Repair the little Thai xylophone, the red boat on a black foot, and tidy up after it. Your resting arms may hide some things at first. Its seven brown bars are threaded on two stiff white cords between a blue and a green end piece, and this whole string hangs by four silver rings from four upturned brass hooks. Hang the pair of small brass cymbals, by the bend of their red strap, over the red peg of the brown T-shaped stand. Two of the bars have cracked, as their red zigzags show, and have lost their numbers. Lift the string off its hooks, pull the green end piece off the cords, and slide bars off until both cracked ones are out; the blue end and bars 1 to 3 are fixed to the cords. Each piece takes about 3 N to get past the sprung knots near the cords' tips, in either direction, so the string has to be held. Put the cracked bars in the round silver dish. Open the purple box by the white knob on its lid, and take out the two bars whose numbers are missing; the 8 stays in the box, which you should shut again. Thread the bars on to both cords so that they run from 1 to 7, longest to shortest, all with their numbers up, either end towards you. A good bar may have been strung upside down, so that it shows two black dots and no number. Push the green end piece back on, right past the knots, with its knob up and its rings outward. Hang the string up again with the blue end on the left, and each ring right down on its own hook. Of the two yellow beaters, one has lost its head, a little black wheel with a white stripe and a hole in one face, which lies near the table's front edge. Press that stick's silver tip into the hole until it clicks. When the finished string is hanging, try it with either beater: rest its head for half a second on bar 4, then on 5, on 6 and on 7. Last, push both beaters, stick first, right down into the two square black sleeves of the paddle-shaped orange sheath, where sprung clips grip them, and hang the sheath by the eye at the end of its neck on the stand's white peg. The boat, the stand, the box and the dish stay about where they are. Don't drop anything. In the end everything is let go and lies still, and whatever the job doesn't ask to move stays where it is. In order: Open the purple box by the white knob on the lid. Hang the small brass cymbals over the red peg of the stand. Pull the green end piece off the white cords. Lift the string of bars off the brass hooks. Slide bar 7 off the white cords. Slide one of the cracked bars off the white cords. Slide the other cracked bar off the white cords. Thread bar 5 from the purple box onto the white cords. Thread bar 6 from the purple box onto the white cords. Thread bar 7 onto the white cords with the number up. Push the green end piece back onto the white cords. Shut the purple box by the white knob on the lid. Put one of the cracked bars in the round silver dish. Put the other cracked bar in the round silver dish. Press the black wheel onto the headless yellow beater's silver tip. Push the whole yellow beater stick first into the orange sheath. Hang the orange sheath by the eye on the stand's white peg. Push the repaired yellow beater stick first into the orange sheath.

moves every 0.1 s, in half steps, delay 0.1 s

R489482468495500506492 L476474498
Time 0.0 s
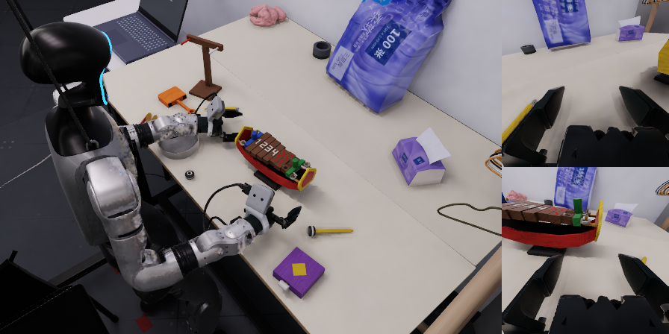C550 R524703397569518571573487432083e451691342 L499709470595522522520508402083e413693436

R480466437490502513492 L453448498
R477456397484502522484 L424420499504502499494
R480460374480504530487 L407408503506502498494
R485476358475506536484 L392416506527512502491
R489486353475506539490 L384426510546520508494
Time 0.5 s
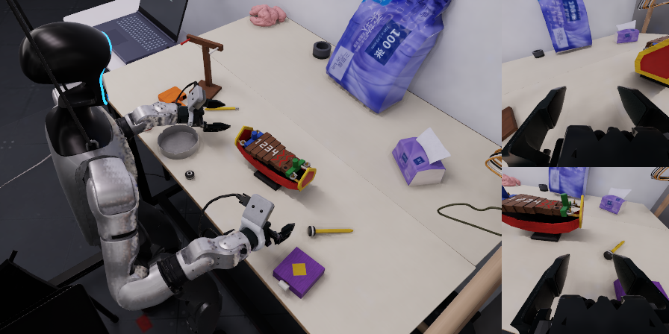C550 R520698378566537566573489433062e448685330 L483698470595524521519513403076e400692437

R495502348473508541491 L391446515566532515494
R500512344473510541495 L401454515576540518500
R501518369478510534500 L412472519579546525495
R503516395482510526500 L417486523577550532500
R504508439491506514500 L424496525572552539495
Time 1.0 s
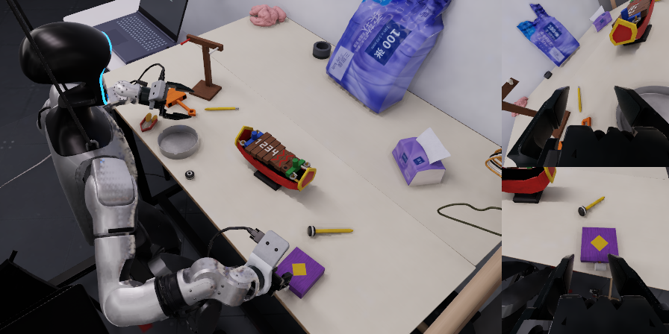C550 R518701349551567553574497433051e451671318 L461690472594533506485558420067e378679442

R506500465495506504500 L424502525569552541500
R505496484 L426508525563552547495
R506494488 L429512526560554553500
R505494486 L435514527555552556500
R505494486 L436516528552552559500
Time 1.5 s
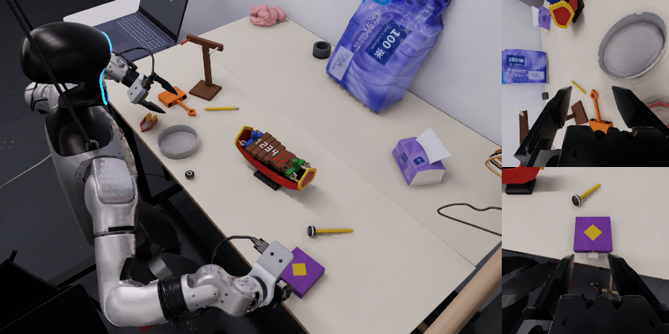C550 R518702344549570551573499432051e452669317 L446692474574566490434570473061e374664452

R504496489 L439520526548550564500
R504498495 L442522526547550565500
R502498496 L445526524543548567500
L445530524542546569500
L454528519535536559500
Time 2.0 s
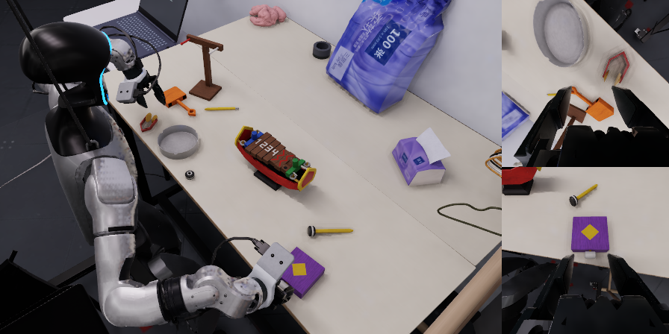C550 R519701343550570550572498431051e451669316 L435698477529596497408528528061e380651460

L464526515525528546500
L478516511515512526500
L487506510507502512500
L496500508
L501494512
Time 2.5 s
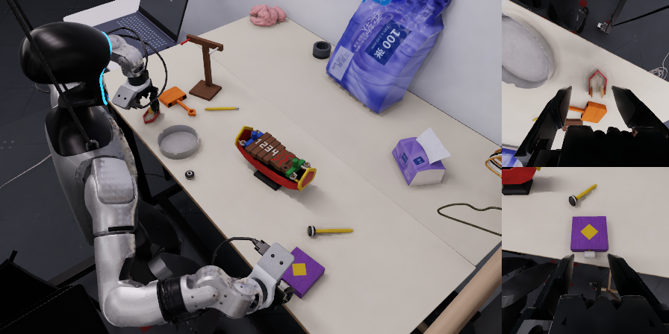C550 R519701343550570550572498431051e451669316 L429703477503600507412499547061e385644464

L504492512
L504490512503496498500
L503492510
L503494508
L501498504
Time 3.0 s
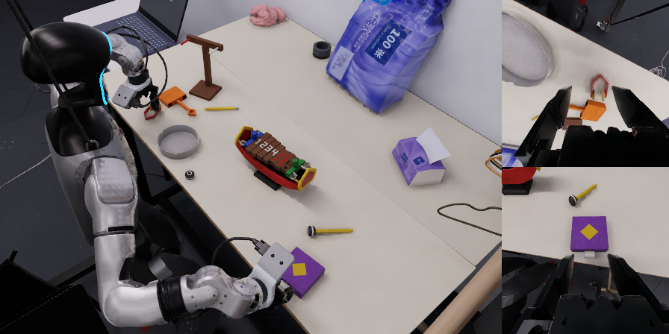C550 R519701343550570550572498431051e451669316 L429702478503600508411499546061e385644464

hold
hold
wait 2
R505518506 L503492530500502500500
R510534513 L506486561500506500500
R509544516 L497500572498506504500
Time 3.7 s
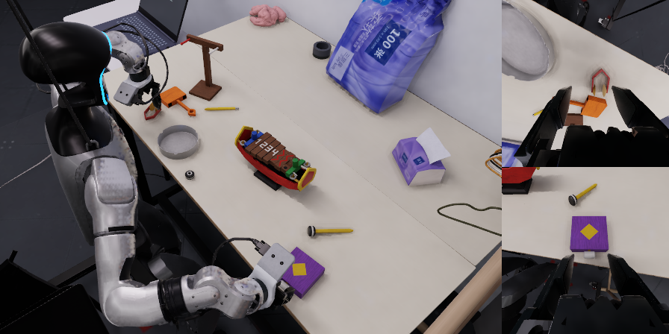C550 R520702343550570550572498431051e452669317 L432700482507599510412501547061e387644464

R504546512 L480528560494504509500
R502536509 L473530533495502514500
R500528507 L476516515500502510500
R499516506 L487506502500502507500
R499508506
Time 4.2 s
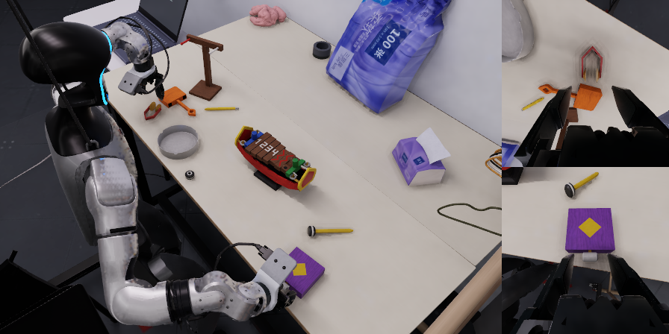C550 R521710344550571550572498431051e453672319 L430702492504600508413500549061e393650467

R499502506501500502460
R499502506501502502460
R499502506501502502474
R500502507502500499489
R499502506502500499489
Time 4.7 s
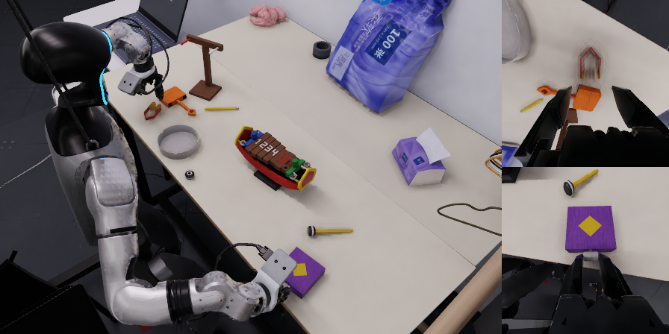C550 R521710344550571549571498430022e453672319 L430702492504600509413499550061e394650467

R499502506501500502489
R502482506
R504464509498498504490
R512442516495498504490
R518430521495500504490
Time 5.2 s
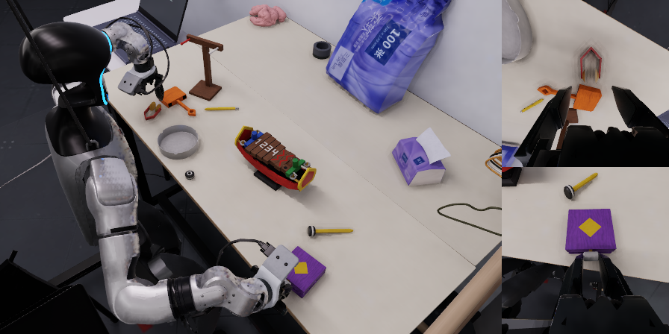C550 R522707345550572548571498430022e455671319 L430702492504600508413499550061e394650467

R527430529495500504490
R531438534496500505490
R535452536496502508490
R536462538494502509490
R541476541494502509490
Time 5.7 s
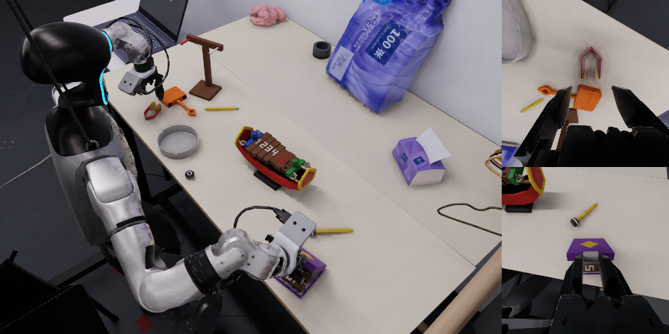C550 R529693354547575547572497431022e467664322 L430702492504600508413499550061e394650467

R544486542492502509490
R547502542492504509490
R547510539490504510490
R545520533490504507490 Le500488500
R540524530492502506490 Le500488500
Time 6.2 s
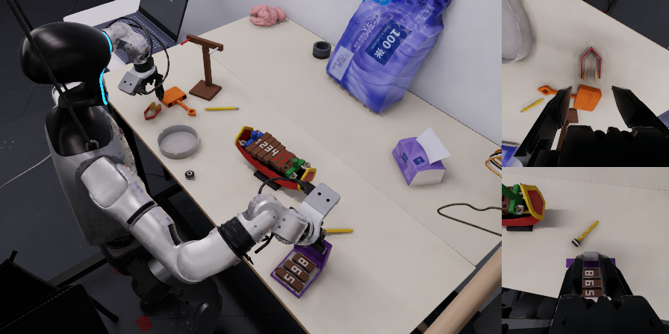C550 R540690366544579544572499431022e480659332 L430702491504600508413499550061e394650467

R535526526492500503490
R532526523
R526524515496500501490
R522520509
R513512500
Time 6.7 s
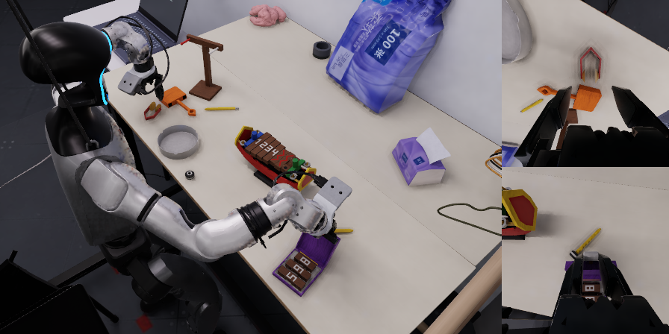C550 R546695373541581542573499432022e486659342 L430702492504600508413499550061e394649467

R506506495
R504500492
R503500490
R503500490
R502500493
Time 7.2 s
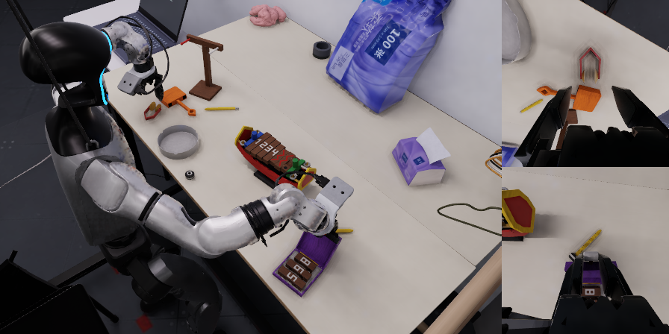C550 R547696374541581542573499432022e487659343 L430702492503600508413499550061e394648467

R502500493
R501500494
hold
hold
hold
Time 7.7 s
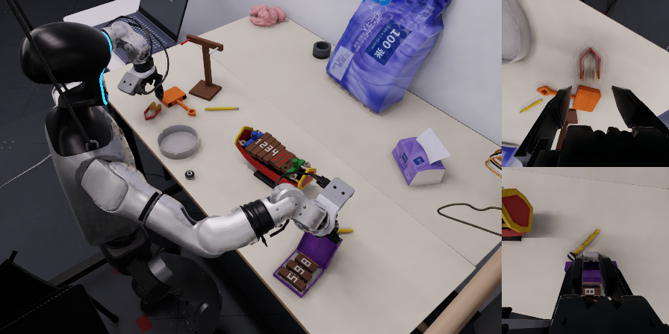C550 R547696373541581541573498431022e487659343 L430702492503600508413499550061e394649467

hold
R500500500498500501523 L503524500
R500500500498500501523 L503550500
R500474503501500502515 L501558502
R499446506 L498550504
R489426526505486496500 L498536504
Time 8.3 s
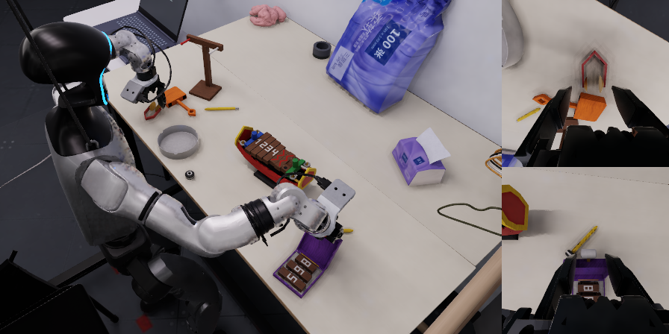C550 R547695371541583538571497430043e487657343 L431710491504600508414499551061e394653467

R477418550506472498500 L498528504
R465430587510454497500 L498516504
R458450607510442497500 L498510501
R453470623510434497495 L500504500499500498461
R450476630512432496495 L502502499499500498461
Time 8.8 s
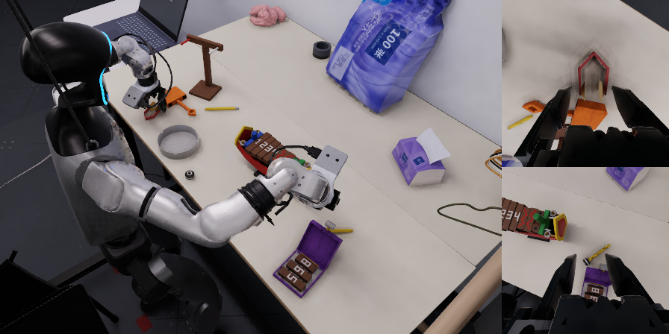C550 R542681385531579552587499451043e489651346 L431714492504600508414499550053e394656467

R452490626512434496500 L515480496495494474476
R454498622512434496500 L528460494489486448485
R464510598509446496500 L542440499483478420485
R475520569506458495500 L562426503480472400485
R486512538505476496500 L560422513480468394490
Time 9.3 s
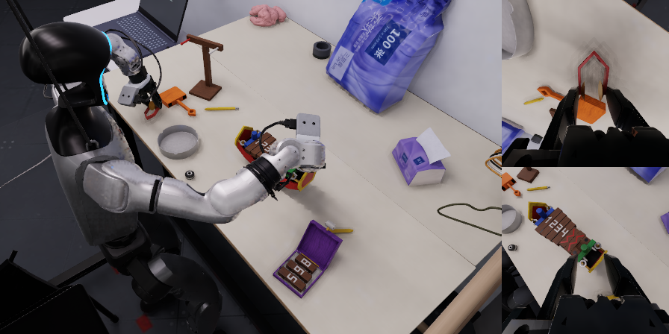C550 R532681410504574567600500494039e492651357 L432710490532595501413529539038e387654464

R494498522505488496500 L556420521482466393490
R497490512503494498500 L544426525479462396490
R494490512 L529436525475458401490e479552468
R496490511 L521442524470456407490e487556467
R494488512 L516446525464454409490
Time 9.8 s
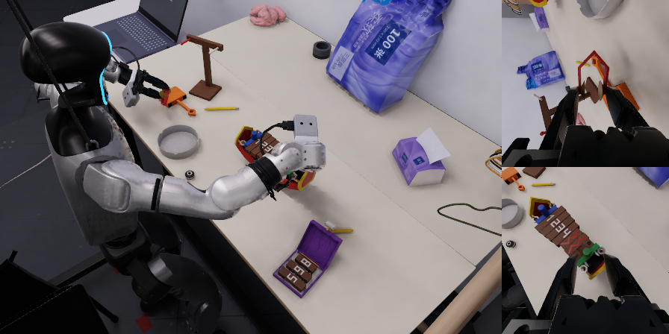C550 R531683413501574567600499500039e492652360 L441697493589546506454589506038e379663457

R497490510 L515448524458452411490
R498496507 L512446526454452412490
L511448527447450417490
L511450527444452422490
L508454527437452427490
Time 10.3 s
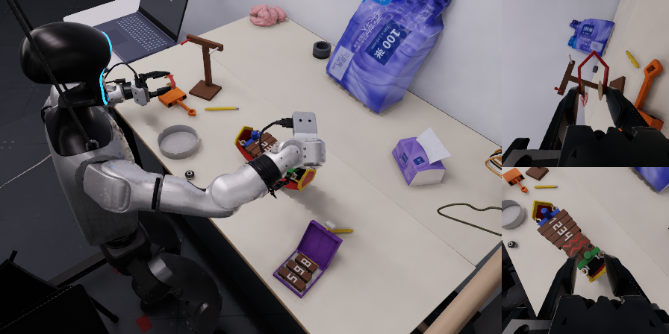C550 R531682414500573568600498502039e492652361 L445688499592491537522592467038e381679446

L509458526433454431490
L509462526425458437490
L511466524421462439490
L511472522415466444490
L513480520410468448490
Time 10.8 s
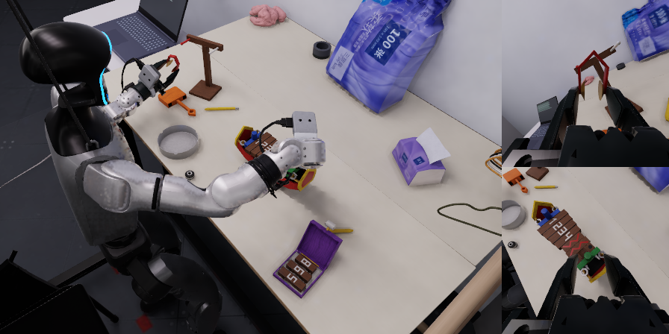C550 R531682414500573568600498502039e492652361 L446680506563483576575542448038e388689435

Re501490494 L510484520428478461490
Re501490494 L510494517446488475490
L506502508472496489490
L503500498488500497490
L504498492
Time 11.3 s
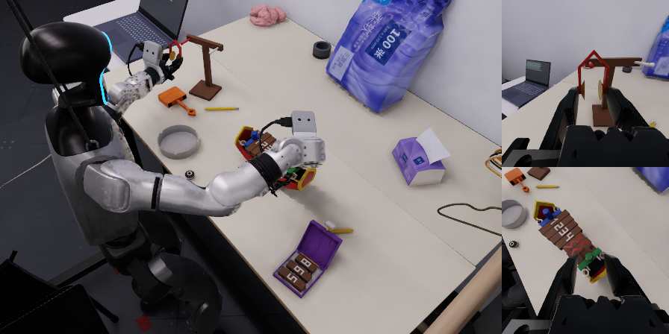C550 R530682414499573568600498503039e492651361 L447678511548506587588500452038e398692438

L507492492
L505492494
L507492492
L505494494
L504496495
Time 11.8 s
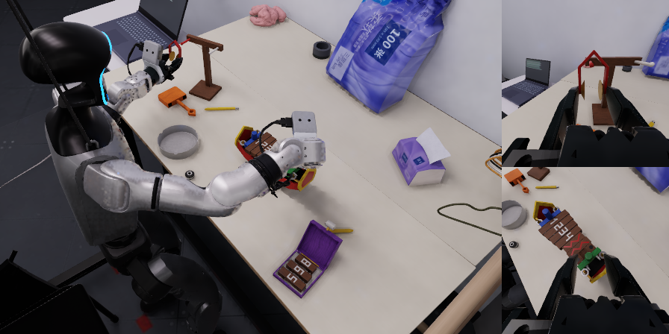C550 R530682414499573568600498503039e492650360 L447678511548506587587500452038e398692438

L503498498
L502502499
hold
hold
hold
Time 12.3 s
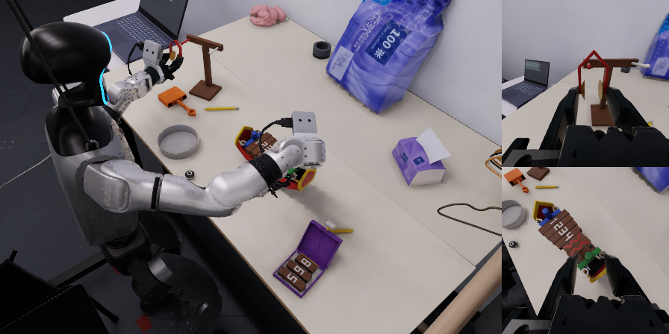C550 R531682414499573568600498503039e492650360 L447677510549505587587500451038e398692438

hold
L502504506
L507504512502502499490
L510504520
L514502525505504496490
L511500524
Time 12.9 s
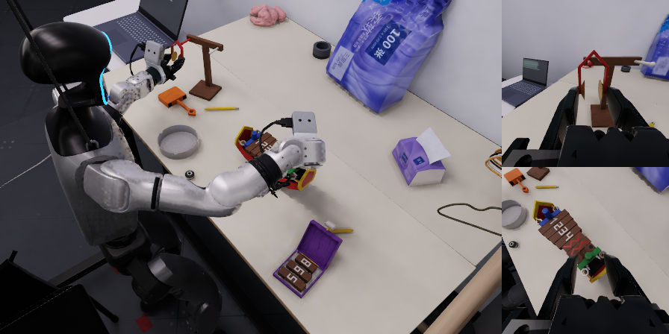C550 R531682414499573568600498503039e492650360 L449679513550506586587499450038e399692439

L507500520
L504496512
L500494507
L505494514
L511494522
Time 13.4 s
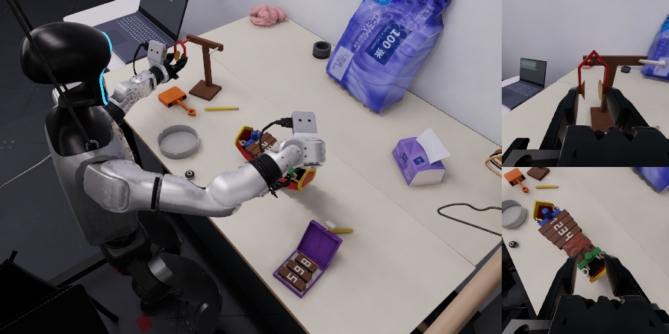C550 R531682414499573568600498503039e492650360 L450680515551505586586498449038e401691441

L517500532
L519504538
L518508534504500499490
L513512528508500497490
L508510514509500496490
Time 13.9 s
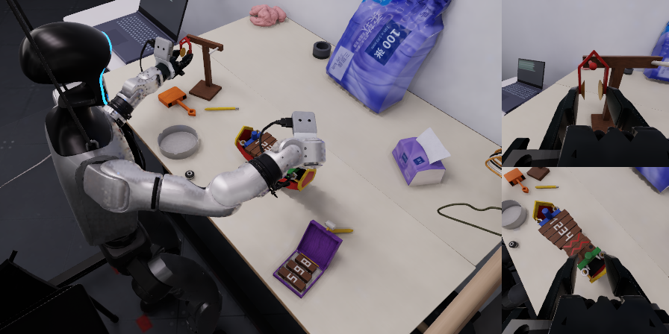C550 R531682414499573568600498503039e492650360 L453682522551504586586498450038e404690444

L505506506509500496490
L506498501508502497490
L504496502
L504496502
L503496500
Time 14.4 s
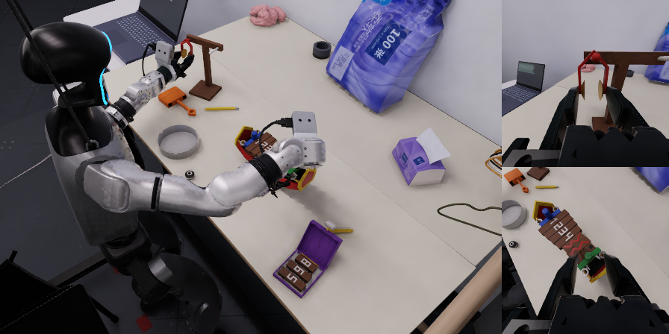C550 R531682414499573568600498503039e492650360 L454684523551499586586498449038e406690444

L503496500
L503496500
L503496500
L503496500
L503496500
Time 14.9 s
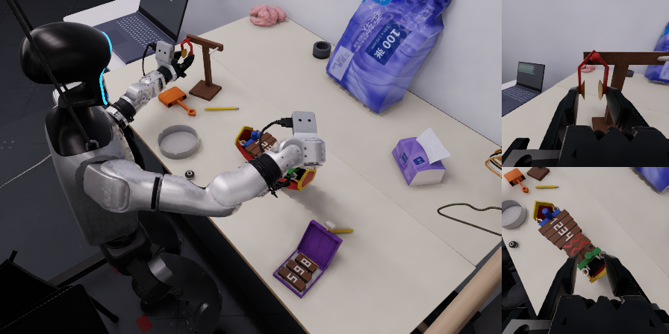C550 R531682414499573568600498503039e492650360 L454684523551498586586498449038e406690444

hold
hold
hold
L500498500500500500529
L500498500500500500529
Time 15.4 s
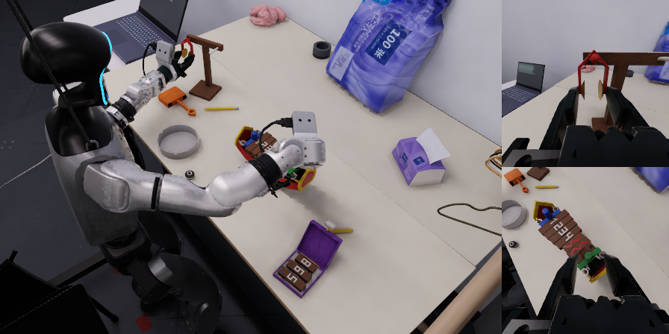C550 R531682414499573568600498503039e492650360 L454683523551499586586498449042e406690444

L498498501500500500520
hold
hold
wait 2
L488500481
L478498461
